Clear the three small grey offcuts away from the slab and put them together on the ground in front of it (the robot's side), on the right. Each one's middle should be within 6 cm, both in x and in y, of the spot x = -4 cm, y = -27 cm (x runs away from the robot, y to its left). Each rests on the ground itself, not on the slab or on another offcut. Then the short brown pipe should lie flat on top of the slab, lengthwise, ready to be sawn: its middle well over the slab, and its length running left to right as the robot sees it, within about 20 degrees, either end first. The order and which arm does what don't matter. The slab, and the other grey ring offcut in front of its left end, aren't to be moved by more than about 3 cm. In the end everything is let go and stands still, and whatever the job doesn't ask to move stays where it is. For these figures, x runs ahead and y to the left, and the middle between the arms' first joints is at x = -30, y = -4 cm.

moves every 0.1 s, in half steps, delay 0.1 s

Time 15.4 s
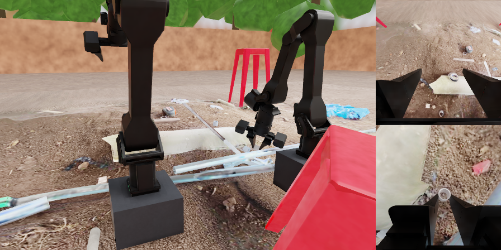C515 R569586481496591541587523457018 L442500456470565570592501538086

R500502498500500498521
R500502500500500498520
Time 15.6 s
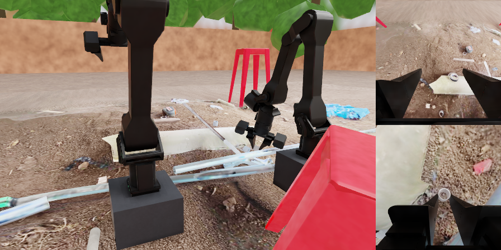C515 R569587481496591541587523457028 L442500456470565570592501538086

hold
hold
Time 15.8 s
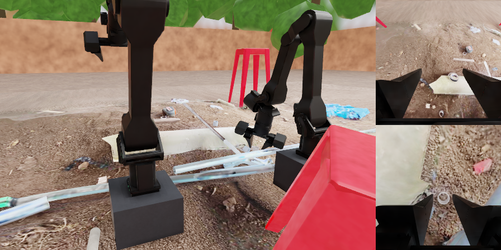C515 R569587481497591541588522457039 L442500456470565570592501538086

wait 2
R500490498 L504504509
R500478498 L508508519
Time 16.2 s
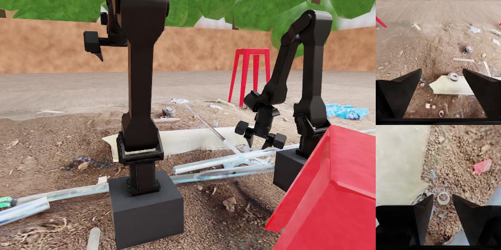C515 R569587481497591541588522457038 L442500456470565570592501538086

R497456496500496500500 L514518540501496494500
R493438497500492500500 L521524555500490490500
